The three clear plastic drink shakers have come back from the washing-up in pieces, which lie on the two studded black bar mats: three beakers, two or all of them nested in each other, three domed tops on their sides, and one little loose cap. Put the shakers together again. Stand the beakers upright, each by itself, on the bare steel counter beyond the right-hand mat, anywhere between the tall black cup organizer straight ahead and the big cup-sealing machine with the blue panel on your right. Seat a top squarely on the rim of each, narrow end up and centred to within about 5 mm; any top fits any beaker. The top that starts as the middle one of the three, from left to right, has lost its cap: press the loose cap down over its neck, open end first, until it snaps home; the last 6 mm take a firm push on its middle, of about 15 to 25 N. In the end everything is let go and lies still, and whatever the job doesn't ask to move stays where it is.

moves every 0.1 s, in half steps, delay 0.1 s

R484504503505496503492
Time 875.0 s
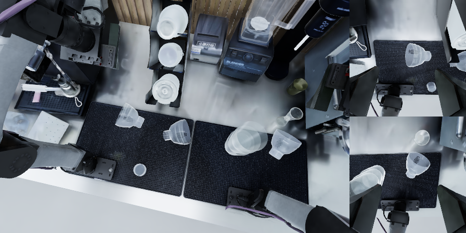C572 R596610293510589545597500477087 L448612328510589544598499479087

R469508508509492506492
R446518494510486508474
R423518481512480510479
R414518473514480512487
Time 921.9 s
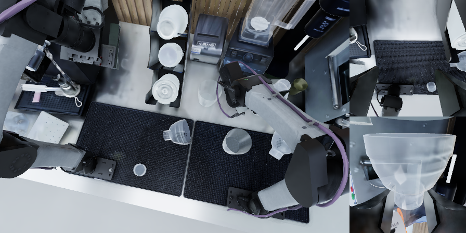C572 R589639322585544529466504594043 L448612328510589544598499479087

R506506497510500500490
R506506497510500500490
R505506495508500499490
R503502495508500499490
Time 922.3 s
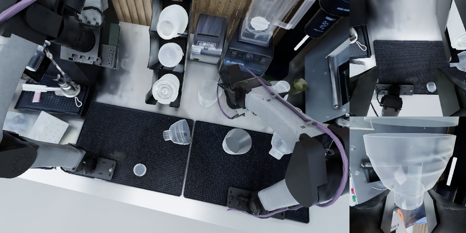C572 R590641321585543529466505594043 L448612328510589544598499479087

R502498498510500500490
R502496498510500500490
R502498498510500500490
R502498498510500500490
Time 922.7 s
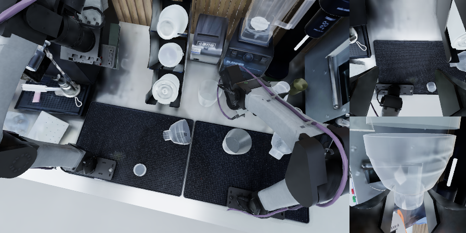C572 R590641321585543529466505594043 L448612328510589544598499479087

R502496498508500501490
R502494500508500501490
R500492500509500503490
R500492500506500501490
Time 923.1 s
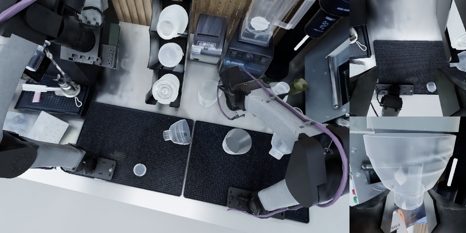C572 R590642321586542530466503594043 L448612328510589544598499479087

R500492500
R500496500
hold
hold
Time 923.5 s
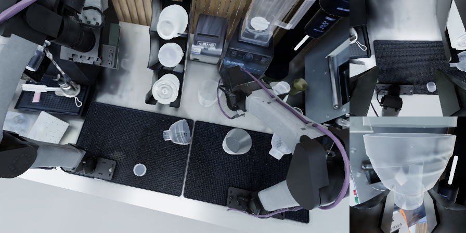C572 R590641321586542531466501594043 L448612328510589544598499479087

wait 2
R500502500
R500504500
R500508500
R500508500
R500506500
R500504500500500500526
R500504500500500500526
R500504500500500500524
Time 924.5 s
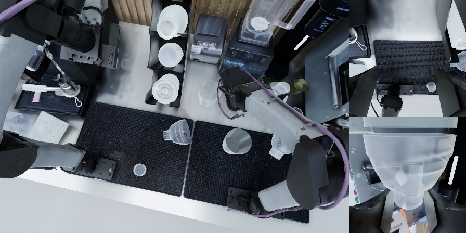C572 R590641321586541531466500594066 L448612328510589544598499479087

R500506500
R500506500
R500504500
hold
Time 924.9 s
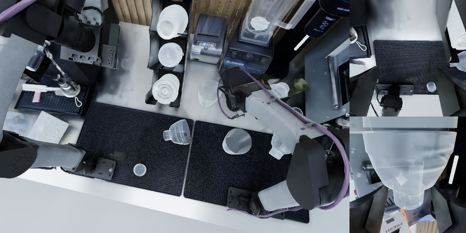C572 R590641321586541531466500594067 L448612328510589544598499479087

R496498480494504501500
R493490463490508500500
R469474461492508503500
R444458472502506510500
R431462480516506523495
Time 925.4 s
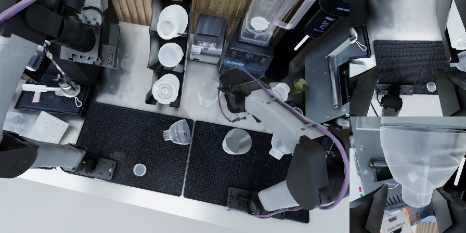C572 R589639317587542527469503595067 L448612328510589544598499479087

R438486473521510535495
R456512459520516541494
R463518454521518547500
R463514452525520550500
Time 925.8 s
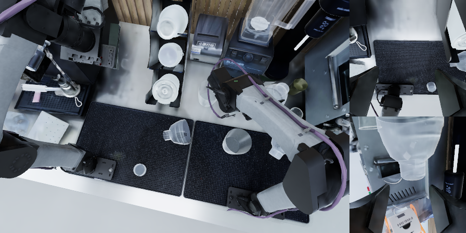C572 R581636315582549530472488595062 L448612328510589544598499479087

R462514450526520552500
R462520448523522551495
R460528446521524551495
R459534444517524550500
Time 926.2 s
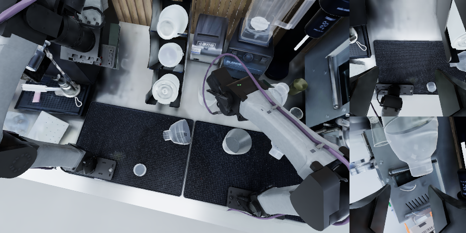C572 R577636310572561533485467593058 L448612328510589544598499479087

R459536442515526550500
R459534442515526550500
R457532443515526550500
R455530443515528550495
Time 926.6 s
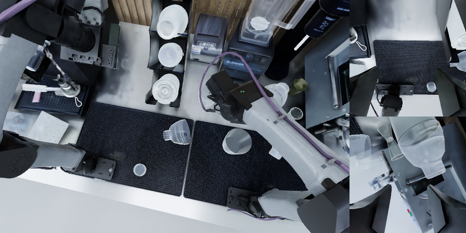C572 R572639304562571534503455589056 L448612328510589544598499479087

R452530446515528550495
R450530446513530550495
R448530447513530550500
R446528449514530552500
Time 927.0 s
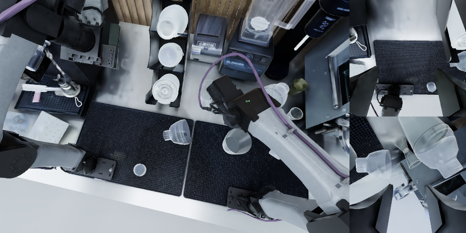C572 R567642297549580535526448581050 L448612328510589544598499479087

R446526451514530552500
R443524453514532552500
R440524458514532554500
R436524459512532555495
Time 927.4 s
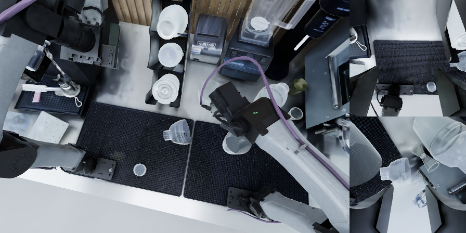C572 R563643292538585537545448573050 L448612328510589544598499479087

R434522461512532557495
R432518462512532557495
R430516464510530557500
R431512466510530555500
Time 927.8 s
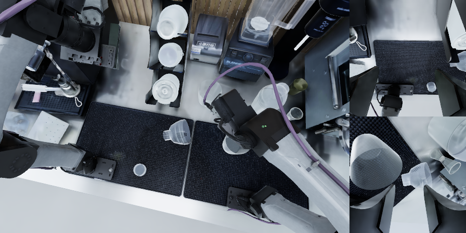C572 R558645286525588539565454561044 L448612328510589544598499479087

R431510468510528555500
R431508468508528555500
R431508470508528555500
R439506479504520546500
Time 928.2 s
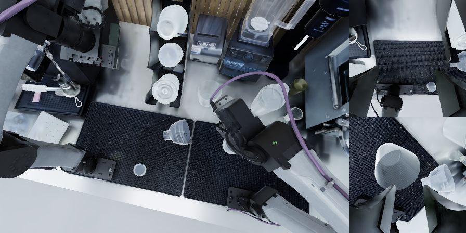C572 R552646282513589543580465548044 L448612328510589544598499479087

R440506482504518544500
R441506486504516542500
R441504486504514542500
R445502490503510536500
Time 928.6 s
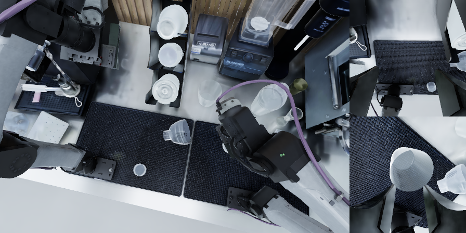C572 R548646279504588547589476539044 L448612328510589544598499479087

R452506491501508530500
R457510489499504527500
R463514488498502525500
R463512488498502525500
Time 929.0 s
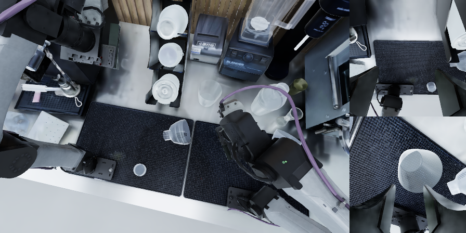C572 R546648278499588548592482534044 L448612328510589544598499479087

R464508492500500520500
R465502496499500518500
R465500498499498516500
R467498498499498516500
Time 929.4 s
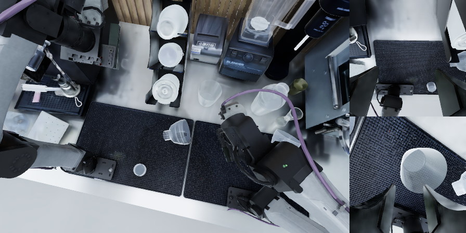C572 R546649277497587549593485532044 L448612328510589544598499479087

R467498498497498517500
R469500496497498515500
R473500497498498513500
R481498497497498509500
